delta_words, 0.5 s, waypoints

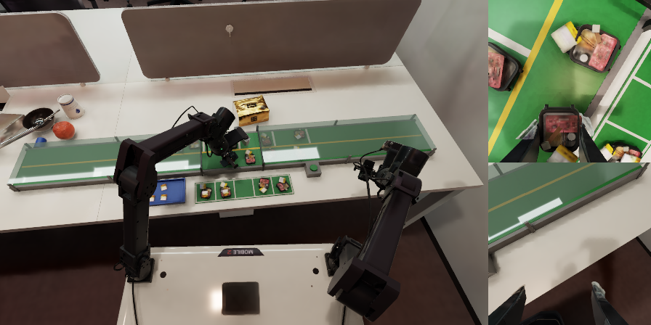R 422 699 404, 27 77 58, 91 0 -41, 57. L -53 805 531, 23 96 15, 54 0 -84, 37. Camera 866, 1 84 54, 100 -1 0

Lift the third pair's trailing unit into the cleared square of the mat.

R right 0 ccw 1 open 1 L right 43 up 1 near 62 tipaway 1 ccw 13 tipright 1 close 14
